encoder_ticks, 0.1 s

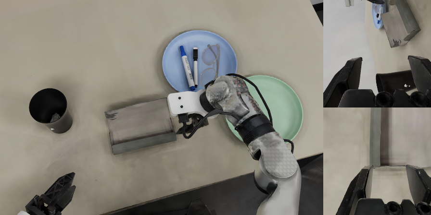R joints -68 -37 69 48 34 1 74, 347 -77 54, -5 61 -79, 100 7 -2, 39. L joints 29 56 26 -23 21 -45 -26, 228 162 145, 69 -65 -32, -23 21 -95, 54. Camera 68 7 942, 34 -6 -94, -16 -99 0
1272,1622,2833,2599,2429,2064,2884,39,2377,2687,2339,1784,2286,1534,1750,54

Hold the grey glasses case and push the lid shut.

1283,1651,2835,2623,2420,2048,2865,79,2377,2687,2339,1784,2286,1534,1750,55
